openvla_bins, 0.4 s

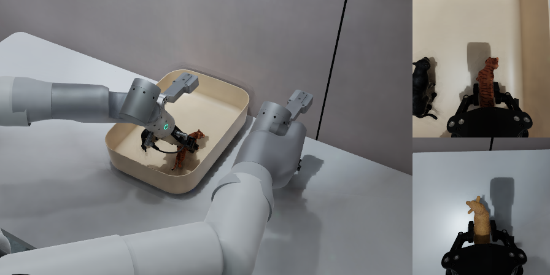R 180 62 1209, 25 31 92, 87 34 -35, 28. L -50 21 1254, 32 34 88, 87 26 -42, 25. Camera 931, 0 -72 -70

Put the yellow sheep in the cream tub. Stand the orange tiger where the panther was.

128 125 127 129 128 128 52 128 127 127 128 129 128 33
